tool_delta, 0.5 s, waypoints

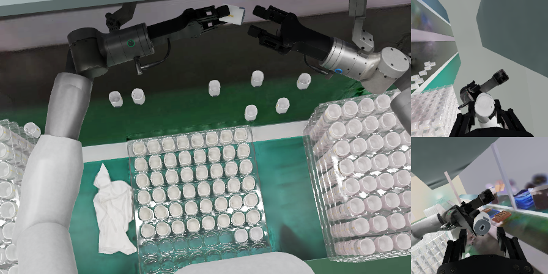R 94 772 427, -93 -20 30, 22 34 91, 47. L 32 773 440, 96 -9 27, -4 -99 -16, 29. Camera 1160, 0 96 26, 100 0 0

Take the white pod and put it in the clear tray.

R493501527500499500475 L500500499500500500490
